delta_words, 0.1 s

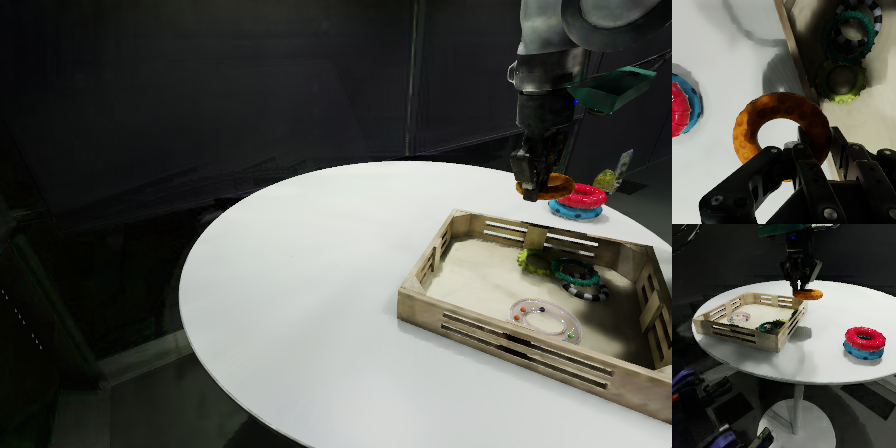R 328 235 509, 13 99 -1, -80 9 -60, 25. Camera 350, -3 48 88, 100 5 0

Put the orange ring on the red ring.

R right 30 away 19 ccw 1 tipleft 3 close 25
